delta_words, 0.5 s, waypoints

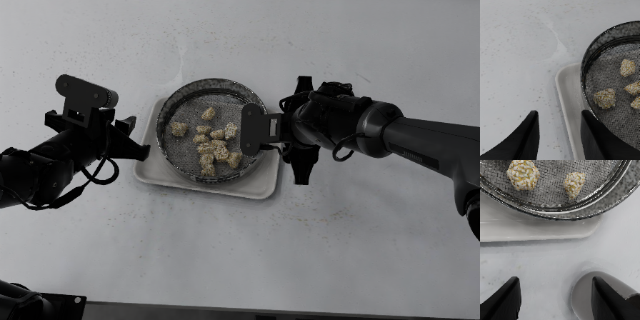R 93 636 417, -3 88 48, 4 -48 88, 46. L -194 606 426, 26 57 78, 93 7 -35, 31. Camera 726, 0 87 50, 100 0 0

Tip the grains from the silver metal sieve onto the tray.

R left 49 up 1 near 19 tipnear 6 ccw 25 tipright 27 close 17 L right 45 down 12 away 57 cw 5 tipright 1 close 1
